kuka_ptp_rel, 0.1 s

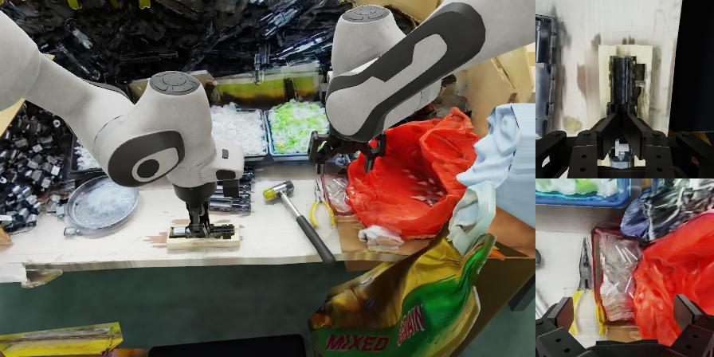R joints 21 21 7 -124 -5 145 -13, 495 -205 85, 0 -1 -100, 0 -100 1, 85. L joints -24 29 -19 -121 18 148 -8, 417 80 40, 0 0 -100, -100 5 0, 12. Camera -124 -13 727, 69 -4 -72, -8 -100 -2

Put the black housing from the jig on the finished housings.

L: PTP_REL {A1 0.25, A2 -0.36, A3 -0.30, A4 0.67, A5 -0.42, A6 -1.04, A7 0.45}
L: GRIP(12.5)
